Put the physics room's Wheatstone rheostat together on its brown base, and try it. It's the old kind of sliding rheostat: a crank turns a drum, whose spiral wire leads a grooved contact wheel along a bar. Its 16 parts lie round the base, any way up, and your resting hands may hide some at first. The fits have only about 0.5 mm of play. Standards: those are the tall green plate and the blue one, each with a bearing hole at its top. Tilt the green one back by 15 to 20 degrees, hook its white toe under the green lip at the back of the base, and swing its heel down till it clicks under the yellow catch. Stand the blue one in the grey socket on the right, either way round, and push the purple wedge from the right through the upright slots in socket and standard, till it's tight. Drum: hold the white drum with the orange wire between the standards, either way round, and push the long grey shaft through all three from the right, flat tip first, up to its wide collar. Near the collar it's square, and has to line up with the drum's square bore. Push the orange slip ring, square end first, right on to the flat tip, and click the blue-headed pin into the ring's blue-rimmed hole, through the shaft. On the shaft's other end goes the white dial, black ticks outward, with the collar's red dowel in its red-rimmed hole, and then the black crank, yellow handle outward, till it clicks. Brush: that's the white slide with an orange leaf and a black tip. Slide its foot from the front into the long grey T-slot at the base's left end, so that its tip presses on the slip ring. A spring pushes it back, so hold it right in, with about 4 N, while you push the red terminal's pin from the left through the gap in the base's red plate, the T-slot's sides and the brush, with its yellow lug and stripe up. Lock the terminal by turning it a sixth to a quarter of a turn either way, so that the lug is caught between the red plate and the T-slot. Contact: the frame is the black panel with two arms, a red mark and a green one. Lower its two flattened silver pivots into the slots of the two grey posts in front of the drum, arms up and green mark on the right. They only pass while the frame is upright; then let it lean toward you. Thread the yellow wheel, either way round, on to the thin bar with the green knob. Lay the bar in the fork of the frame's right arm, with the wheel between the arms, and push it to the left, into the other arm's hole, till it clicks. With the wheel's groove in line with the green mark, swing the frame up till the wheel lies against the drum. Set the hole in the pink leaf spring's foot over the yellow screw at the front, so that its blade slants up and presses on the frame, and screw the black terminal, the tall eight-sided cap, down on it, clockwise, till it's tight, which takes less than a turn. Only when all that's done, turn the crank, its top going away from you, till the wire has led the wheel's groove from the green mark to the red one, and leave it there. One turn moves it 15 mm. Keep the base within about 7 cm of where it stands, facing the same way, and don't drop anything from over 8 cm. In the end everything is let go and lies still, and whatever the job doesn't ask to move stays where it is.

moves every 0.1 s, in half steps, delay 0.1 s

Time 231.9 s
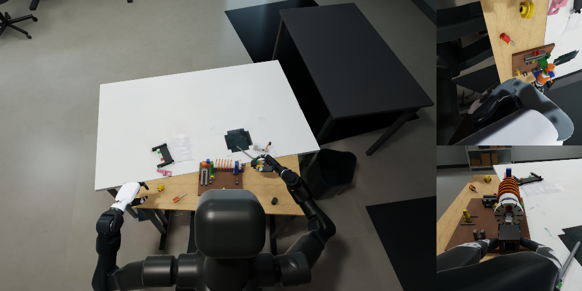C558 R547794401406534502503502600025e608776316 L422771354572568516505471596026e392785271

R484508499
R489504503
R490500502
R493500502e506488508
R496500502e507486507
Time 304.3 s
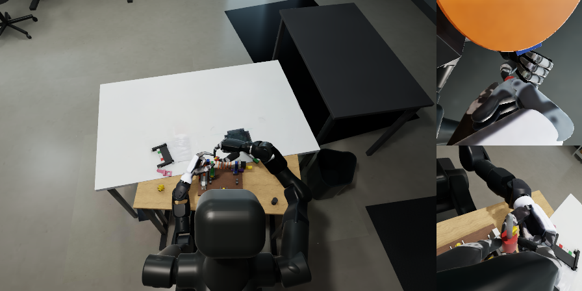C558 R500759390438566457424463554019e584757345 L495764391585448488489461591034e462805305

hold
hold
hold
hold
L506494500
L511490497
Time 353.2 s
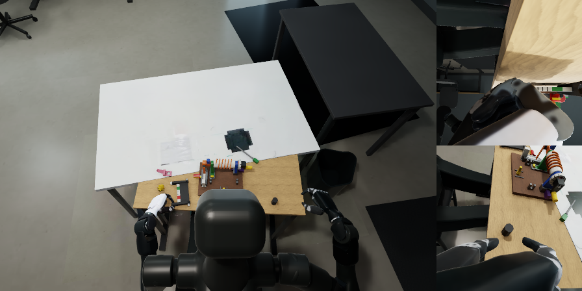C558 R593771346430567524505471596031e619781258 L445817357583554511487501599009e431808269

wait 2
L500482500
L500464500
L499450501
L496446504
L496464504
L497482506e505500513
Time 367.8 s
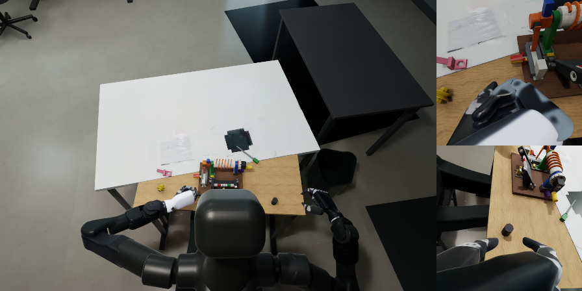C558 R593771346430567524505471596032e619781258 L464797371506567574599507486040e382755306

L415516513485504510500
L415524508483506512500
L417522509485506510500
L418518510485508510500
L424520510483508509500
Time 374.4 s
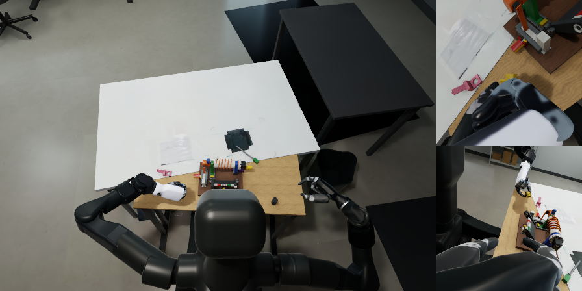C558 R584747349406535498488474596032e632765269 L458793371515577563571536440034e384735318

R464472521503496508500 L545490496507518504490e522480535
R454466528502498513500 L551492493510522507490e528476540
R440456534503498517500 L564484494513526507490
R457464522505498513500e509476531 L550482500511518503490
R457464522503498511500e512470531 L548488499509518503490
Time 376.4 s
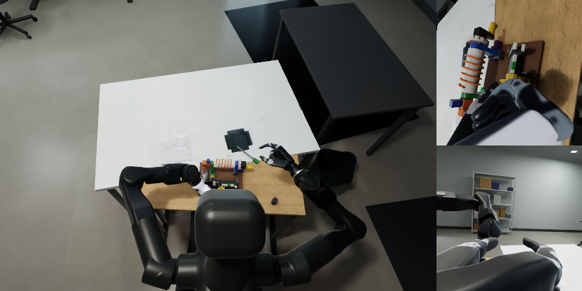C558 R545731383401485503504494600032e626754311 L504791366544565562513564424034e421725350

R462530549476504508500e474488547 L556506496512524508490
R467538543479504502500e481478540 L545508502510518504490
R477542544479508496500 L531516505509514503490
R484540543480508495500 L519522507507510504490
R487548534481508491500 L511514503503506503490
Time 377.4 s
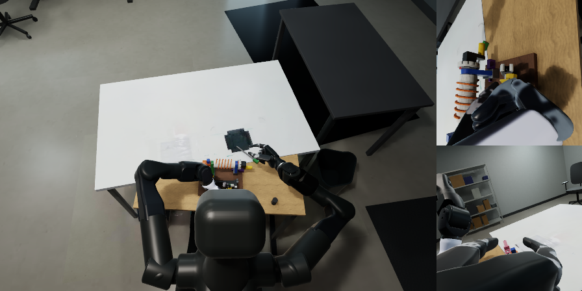C558 R538757400402499521520527594032e619749325 L514796367550562560498570429034e435722354

R495546509494502483500e495474517 L503500500
R500544508494502483500
R505548513498504479500
R509558514497506475500
R510566510495506473500e485478522
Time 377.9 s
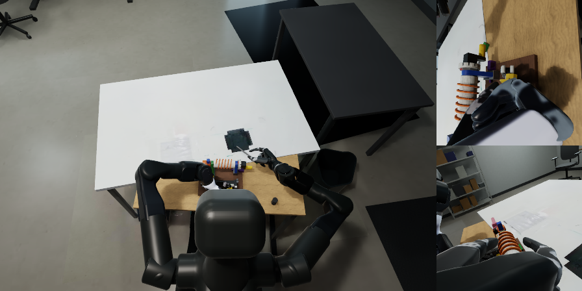C558 R539772402405517525529528591032e617746329 L515795367551562560498570429034e436722355

R513566512495506470500e482476524
R514546514498506476500 Le506488500
R519542515499506475500 Le506488500
R524554515501506470500
R522542512501504476500
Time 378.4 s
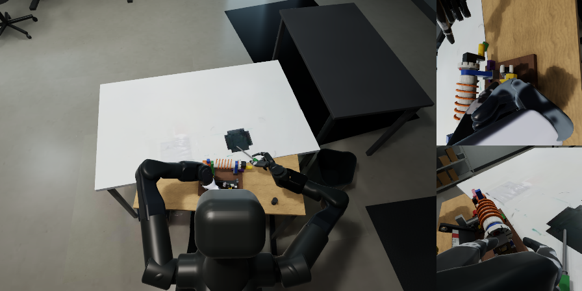C558 R545789405414542530542523588032e613743333 L515795367550562560498570429034e436721355

R524538512502506474500e481478523
R536542518505510466500e477478525
R524526515504506476500
R522522515504512482500
R536534518504520476500
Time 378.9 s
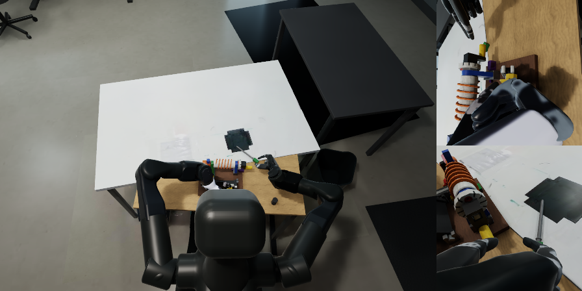C558 R553797407426557536551512585032e609741337 L515795367551562560498570429034e436721355

R540552519502528474500e458508529
R529552519502528480500e451510531
R508526518503516489500
R486520520501506496500
R479520522
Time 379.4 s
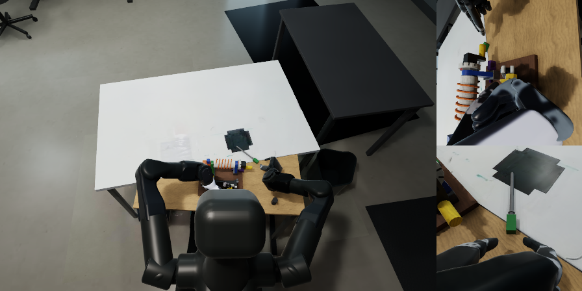C558 R561808411445568549568501574032e602743342 L515795367551562560498570429034e436721355

R478522520501502499500e457498525
R479520516e457490525
R482510513501500499500
R483500517
R485504513 Le506490500
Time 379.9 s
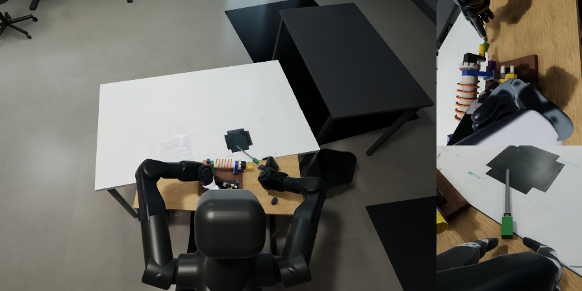C558 R559813414448568551569500572032e594744345 L515795367551562560498570429034e436721355

R485508510e469484518 Le506490500
R483508509e465478519
R482502513
R483494515
R489496509
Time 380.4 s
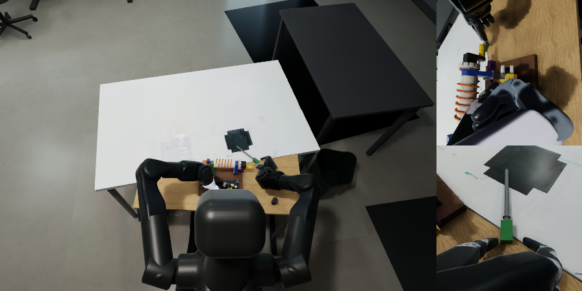C558 R557815416448568551570500572032e589742348 L515795367551562560498570429034e437720355

R494496503e489490506
R497496503e492490506
R494494503
R493494504
hold
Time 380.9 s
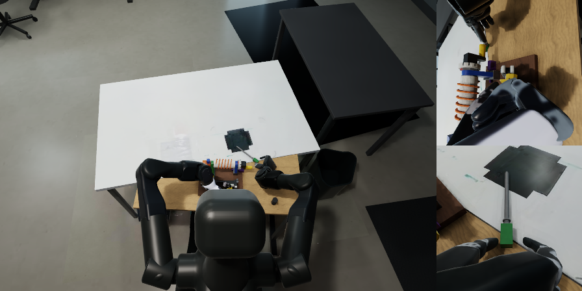C558 R556815417447568551570500572032e588741349 L515795367551562560498570429034e437719355

hold
hold
hold
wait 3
R496506504
R493512507
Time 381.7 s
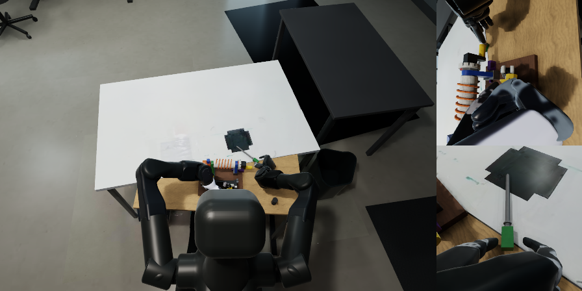C558 R556814417447567552569500572032e587741349 L515795367551562560498570429034e437719355

R490514507
R490514504e475500509
R490516504e472498509
R489512506
R486506512
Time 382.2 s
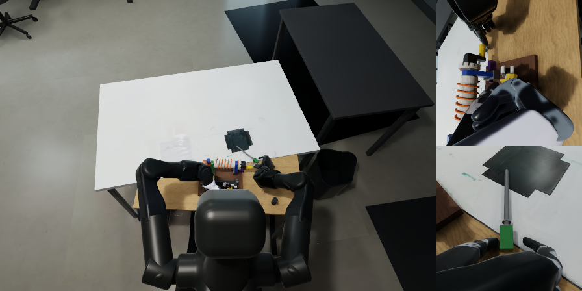C558 R555818419447568551570500572033e583742350 L515795367551562560498570429034e437719355

R490502507
R496502502
R500502497
hold
hold
R501502499500500500466
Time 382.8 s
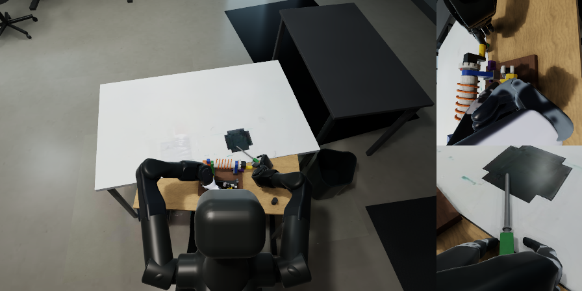C558 R553818420447567552569500572033e581743351 L515795367551562560498570429034e437719355

R501502499500500500466
R500502500500500500488
R500500500500500500489
R500500500500500500489
R500500500500500500489
R500482500
R500464500
R499452499
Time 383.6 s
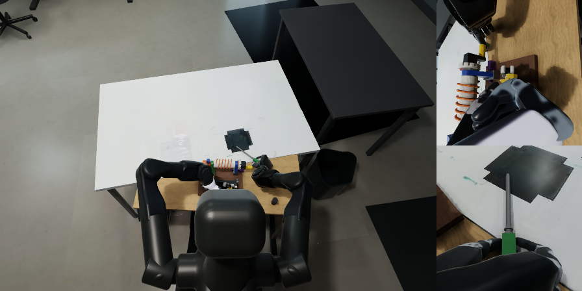C558 R552817419446568550569501573016e582741351 L515795367551562560498570429034e437719355

R504442504
R504460507e500460506
R503478506e494476506
R500488506
R497494503
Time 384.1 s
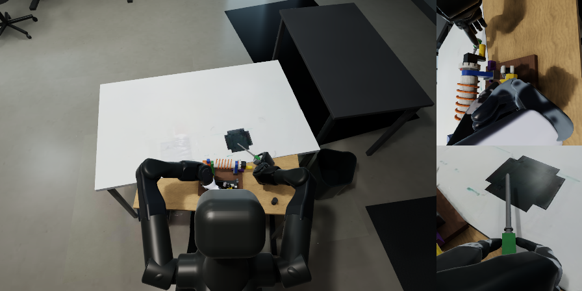C558 R553810420447567552570500572016e583734352 L515795367551562560498570429034e437719355

hold
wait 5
R502466480506490497490
R505434460513478495490
R513400449518470495490
R523384447520468494490
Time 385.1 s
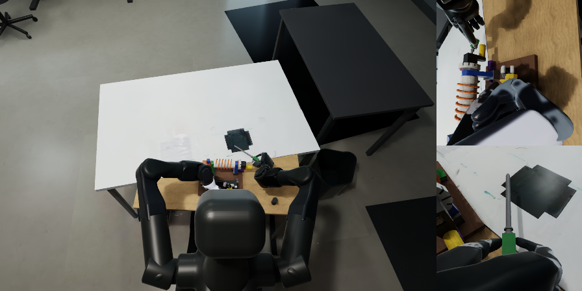C558 R551803414442566548560496580016e588729350 L515795367551562560498570429034e437719355

R530390443522468494490
R534400441525470494490
R544430437524476495490
R548452438523480497490
R544472448517486497490e579510443
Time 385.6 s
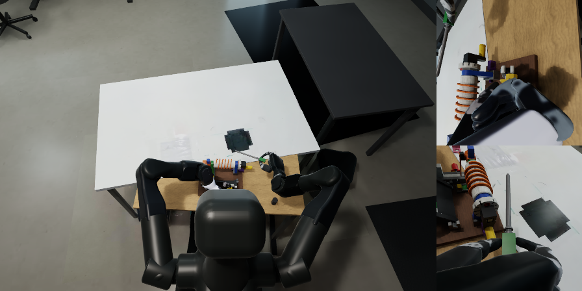C558 R555781400432560542535476591016e605715341 L515795367551562560498570429034e437719355

R547490442514490497490
R542496432516488498490
R543502425514490500490
R541518423511492497490
R533524421510494498490
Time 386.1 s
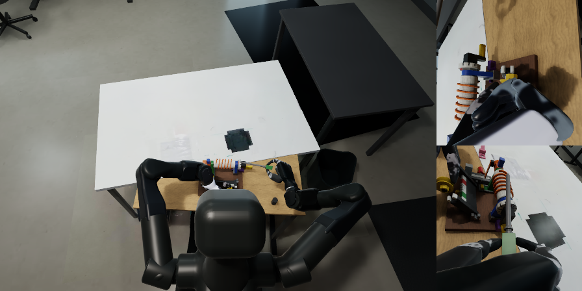C558 R560775386426554541520459589016e622721326 L515795367551562560498570429034e437719355

R529534417508494500490
R524530440
R523558461498498496490
R516572477501492490490e513558466
R512578481503490489490e512566464
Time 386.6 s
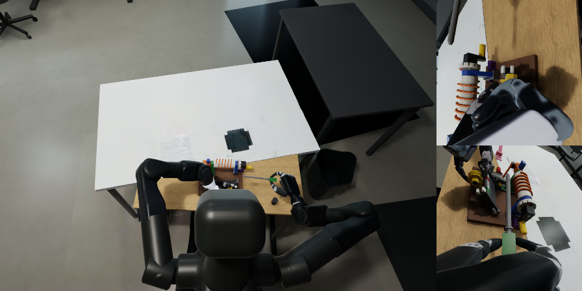C558 R563780373424552539512451587016e630731314 L515795367551562560498570429034e437719355

R515568481498496493490
R508562483496498496490
R496548490498496496490
R490542493498494496490e500546480
R491534495e502546474
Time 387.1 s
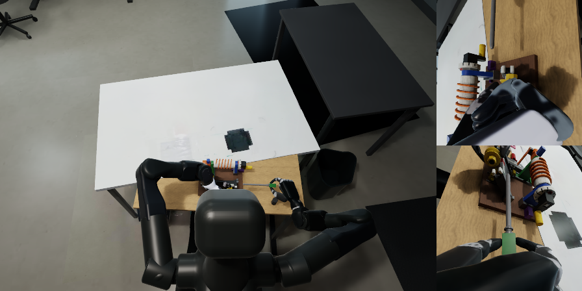C558 R564792371425556536504450586016e631740311 L515795367551562560498570429034e437719355

R501530493499500499490
R500530492
R493520496
R489514497e497532486
R487514499e498534482
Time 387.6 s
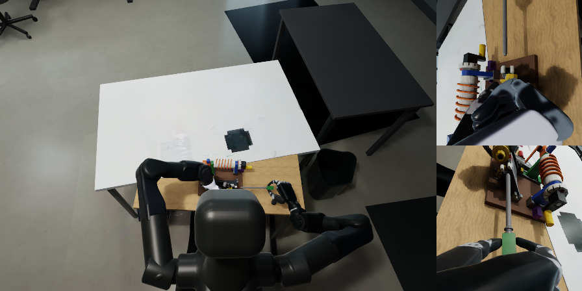C558 R562797370425556534502450587016e631747308 L515795367551562560498570429034e437719355

R490518496
R493518493
R496510496
hold
hold
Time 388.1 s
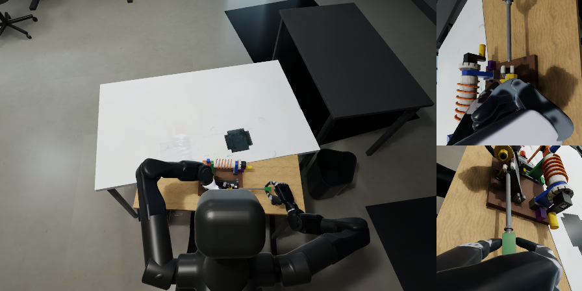C558 R560800370424556533502451587016e630751306 L515795367551562560498570429034e437719355

hold
hold
Re504520476
Re506538453
R503506497e503550439
R505512491e498556435
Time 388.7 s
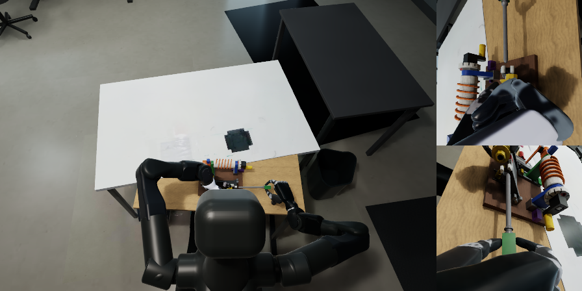C558 R560798371425556535502449586016e630756301 L515795367551562560498570429034e437719355

R503510491e494560431
R506510494e490564430
R507508496e483566428
R510504498e476570427
R513502501e468574426
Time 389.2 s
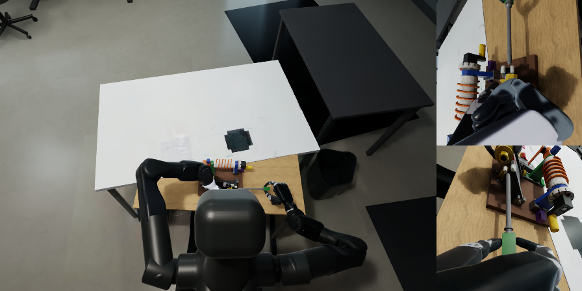C558 R559800370424556533501450587016e629766291 L515795367551562560498570429034e437719355

R513502501e460580423
R511504500e452582426
R511504500e445580431
R510504498e440576438
R513502498e436572445
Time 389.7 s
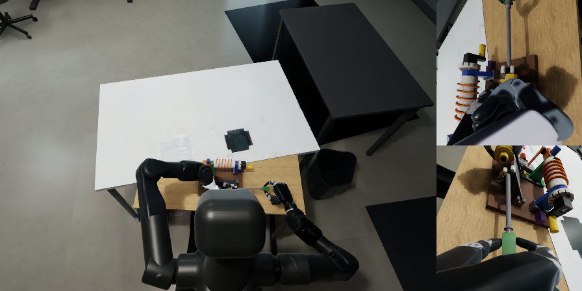C558 R558799370424556533501450587016e622779280 L515795367551562560498570429034e437719355

R514504500e431570451
R514506500e428566456
R514506500e423564462
R511506500e419560469
R511506500e415558477
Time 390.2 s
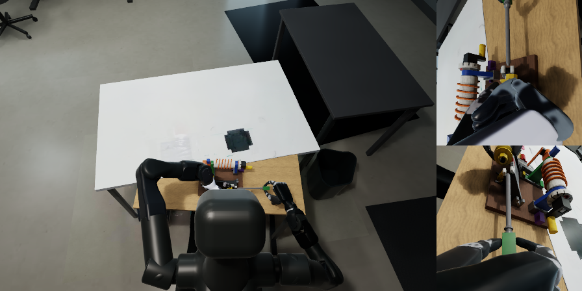C558 R558799370424555533501450586016e609791273 L515795367551562560498570429034e437719355

R510506498e412554482
R510506498e409550488
R507506498e423540493
R507508498
R506508497
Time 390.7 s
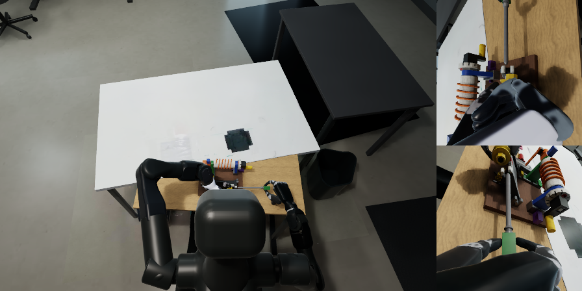C558 R559798371424555534503449586016e596800270 L515795367551562560498570429034e437719355

R507506498
R504504498
hold
hold
hold
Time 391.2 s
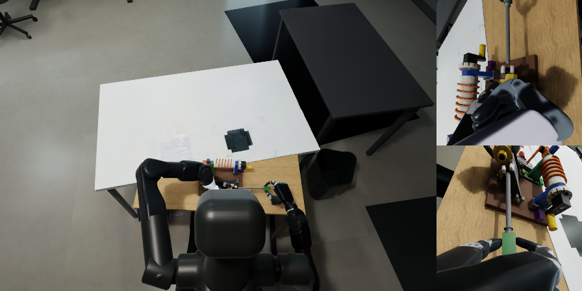C558 R559799370424556534502450587016e592801270 L515795367551562560498570429034e437719355

hold
hold
hold
R501496496503502500490 L500504506500500497490
R503492491 L500508514500498494490
R500494492 L500512517500498494490
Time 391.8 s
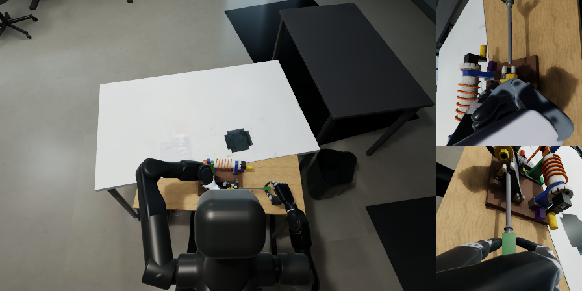C558 R560799370425556534502450587016e592801269 L515795368551561560499570429034e437720355

R498496496 L498516514500498494490
L499514510
L500514508498500496490
L502512510498500493490
L500514511498498493490
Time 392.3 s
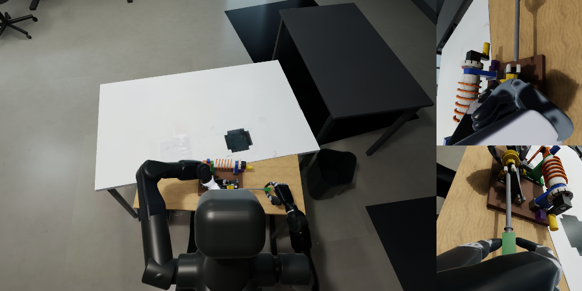C558 R559799369425556535502450586016e592802268 L515797372553558561504571429034e436723355

L496512504
L497508500
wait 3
R499500501 L500502497
R494500503500502500490 L498504496500502500490
R492500503 L498502496
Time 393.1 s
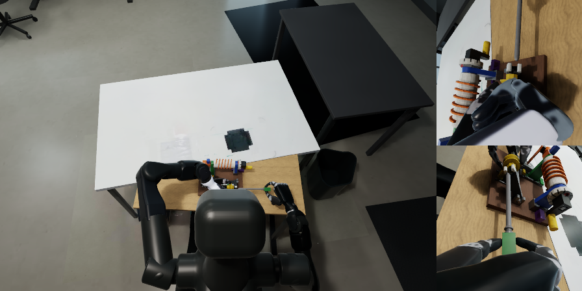C558 R560799369425556535503450586016e591802268 L515799373554557561506570429034e436726355

R487498502
R489498500
R486498500
R486502503
R486506506
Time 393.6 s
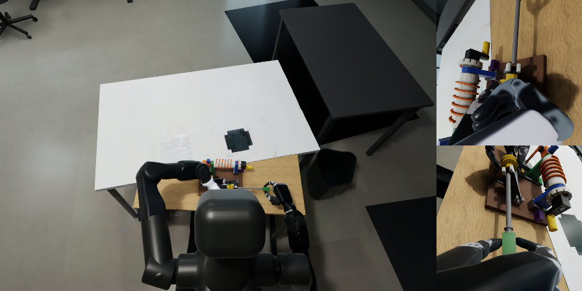C558 R558799370426556536504449586016e590802268 L515799373554557561506570429034e436726355

R489506506
R494502506
R496500504 Le496510499
R499498504 Le496510499
R499498504
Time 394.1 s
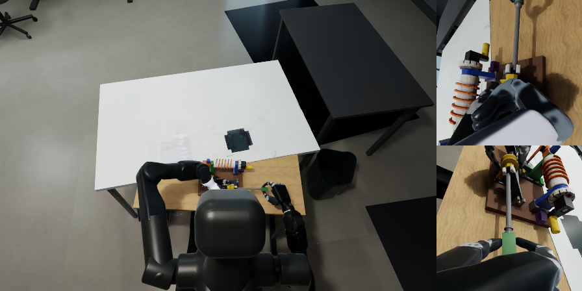C558 R557800370426556536504450586016e588803269 L516798372555557561505570429034e436726355

hold
hold
hold
hold
hold
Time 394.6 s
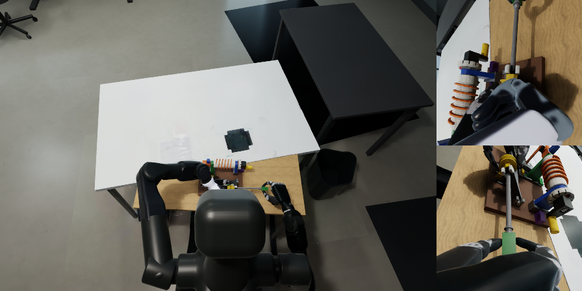C558 R557800370426556536504450586016e588803269 L516799372555557561505570429034e435727355

hold
R499498499 L497498500
R497494500 L496498499500500503490
R492496500 L496498499
R487498499
R486498500
R486500500
R484498499
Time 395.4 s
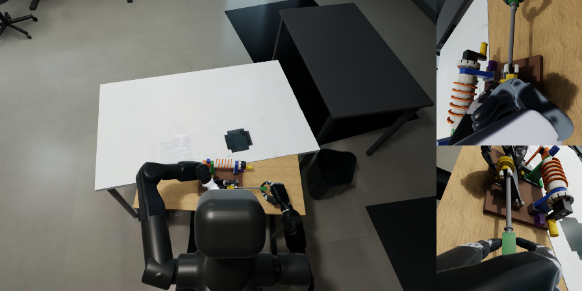C558 R555799371426556536504449586016e587803270 L515799371555558560504570429034e435727355

R484498499
R482500499
R479500499 L503496500
R479500499 L503496500
R477500498 L504498498
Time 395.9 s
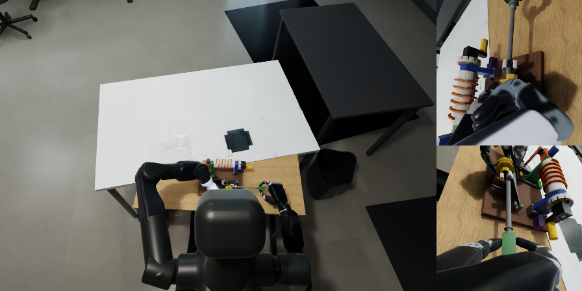C558 R553799371426556538505449586016e585804270 L514799372553559561504570429034e434726354

R500500500500500500490 L500500500
R500500500
hold
hold
hold
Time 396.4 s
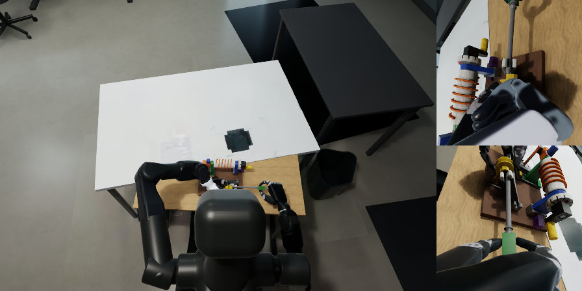C558 R552799371427556538505449586016e585804270 L514799372553559561504570429034e434726354

R503502497 L504498498
R510502496 L507498498
R511502494499496501490 L507498498
R513502493 L507500498
R517502494
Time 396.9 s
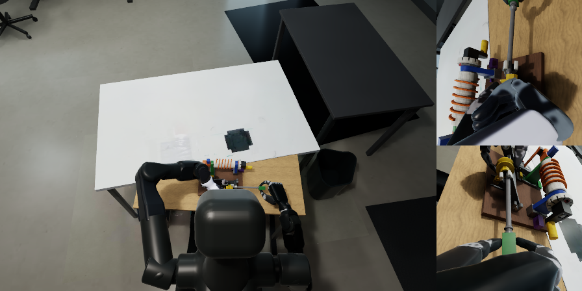C558 R553799371425555537504449586016e586804270 L514799372554559560504570429034e435726355

R514502494500498500490
R508504494
R507504496
R506504497
R504504498
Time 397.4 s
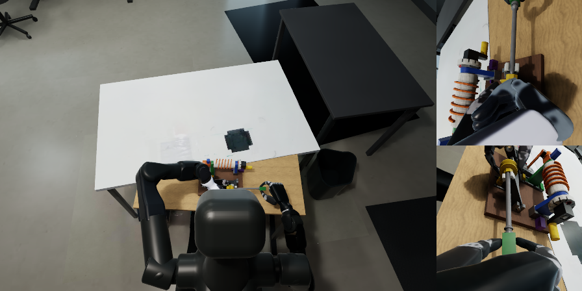C558 R554799370424555535502449586016e588803269 L515799372554558560504570429034e435726355

R504504498
R504502498
R503502497
hold
hold
hold
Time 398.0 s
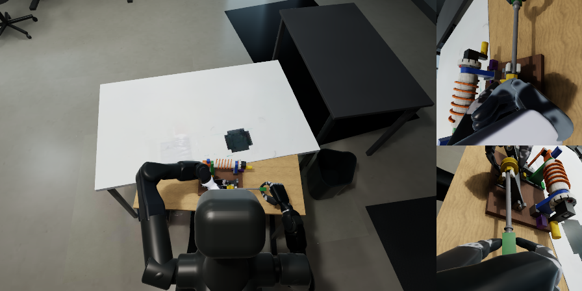C558 R554800370425556535503449586016e588803269 L515799372554558560504570429034e435726355

hold
R499500501
R496500502
R494500500
R492498500
R492498500
R492498500
R492498500
R492498500
R490500502
R490500502
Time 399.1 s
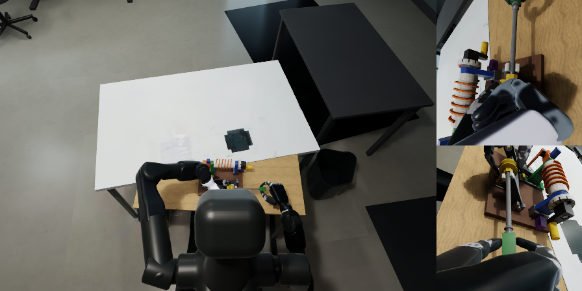C558 R554799370425556536503449586016e587803269 L515799372554558560504570429034e435726355

R486498500
R480498500
R483498500
R480496500
R480496500
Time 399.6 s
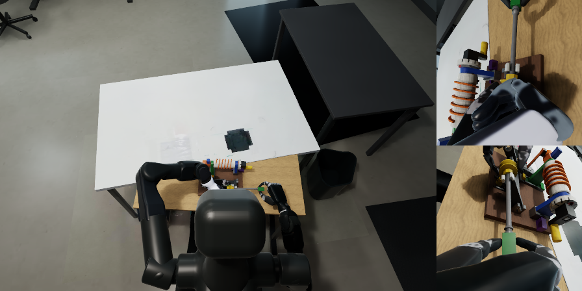C558 R552800370425556536504449586016e585804269 L515799372554558560504570429034e435726355

R483498500
R483498500
R480498500501500499490
R482496502
R480498500
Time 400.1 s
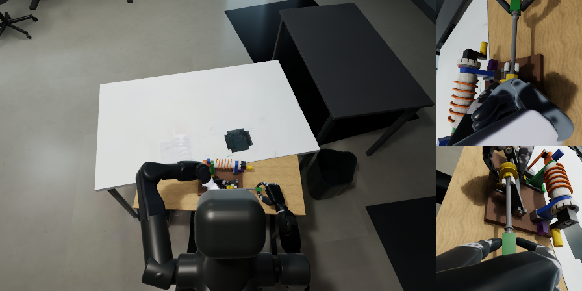C558 R549800370426556537504449586016e583805269 L515799372554559560504570429034e435726355

R479498502
R482498502
R482498502e475506503
R482498502e472508504
R482496502
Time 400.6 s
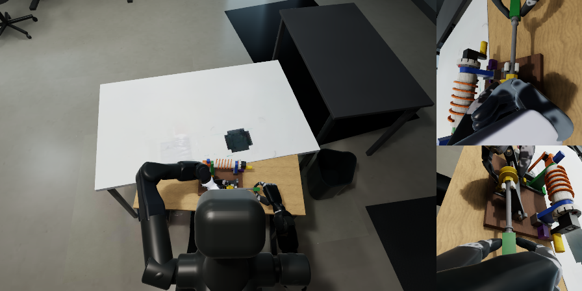C558 R546800370426556537504449586016e580806269 L515799372554559560504570429034e435726355

R482496502
R480498503
R482498502
R482498502
R479496502500500500490
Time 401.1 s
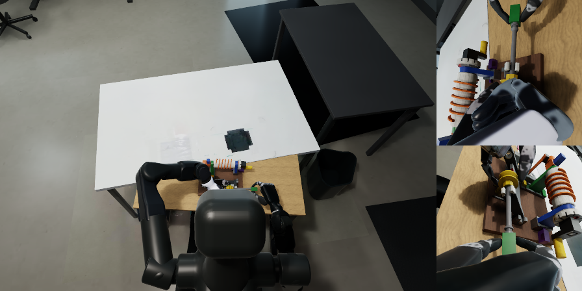C558 R543800370426556537504449586016e577806270 L515799372554559560504570429034e435726355

R479496502
R487498502
R493498502e484502502
R496498502e487502502
R494498500
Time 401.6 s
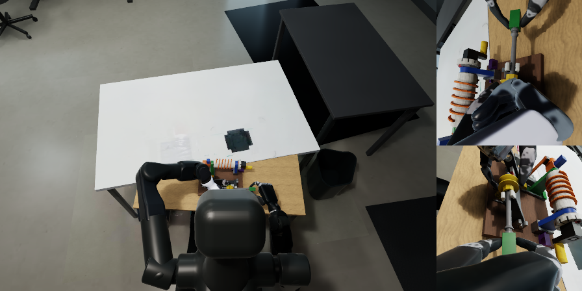C558 R541800370426556537504449586016e574807270 L515799372554559561504570429034e435726355

R494498500
hold
hold
hold
hold
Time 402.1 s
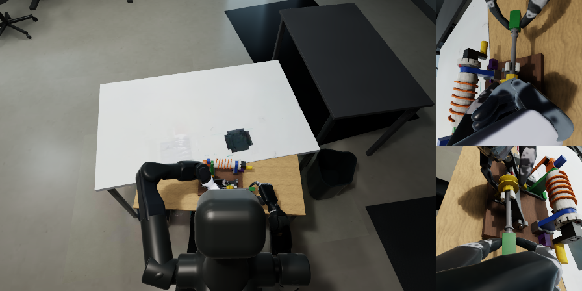C558 R541800370426556537504449586016e573807270 L515799372554559561504570429034e435726355

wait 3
R493498502
R486498503 L499500501
R482498502
R479498502
R479498502
R479498502
